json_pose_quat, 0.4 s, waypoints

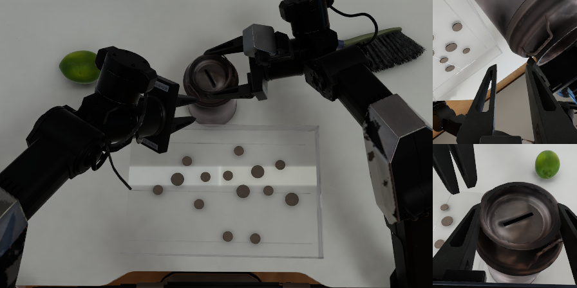R 409 16 154, -9 96 -25, 99 10 1, 70. L 344 54 159, 34 -60 -72, 80 -22 56, 29. Camera 103 1 876, 25 1 -97, 0 -100 -1
{"right": {"position": [0.409, 0.016, 0.154], "rotation": [0.450, -0.529, -0.589, -0.413], "gripper": 0.070}, "left": {"position": [0.344, 0.054, 0.159], "rotation": [0.371, 0.781, 0.502, -0.022], "gripper": 0.029}}

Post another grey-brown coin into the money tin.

{"right": {"rotation": [0.449, -0.532, -0.588, -0.410], "gripper": 0.060}, "left": {"position": [0.303, 0.046, 0.127], "rotation": [0.359, 0.794, 0.479, 0.102]}}
